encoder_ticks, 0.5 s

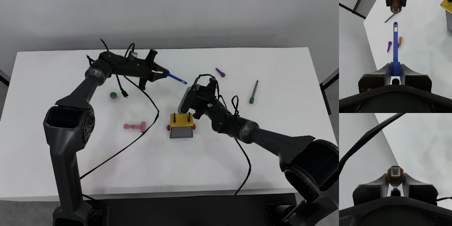R joints 31 110 -57 49 -20 -93, 416 -43 197, 78 29 -55, -62 37 -69, 21. L joints -10 132 -101 -62 56 -19, 492 71 190, 20 -78 -59, -63 36 -69, 15. Camera 20 38 954, 38 2 -93, -1 -100 -2
2402,3298,1404,2603,1825,988,21,1939,3547,903,1342,2681,1827,15

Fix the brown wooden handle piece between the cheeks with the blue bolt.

2362,3278,1303,2754,2089,832,0,1939,3547,903,1342,2681,1827,0
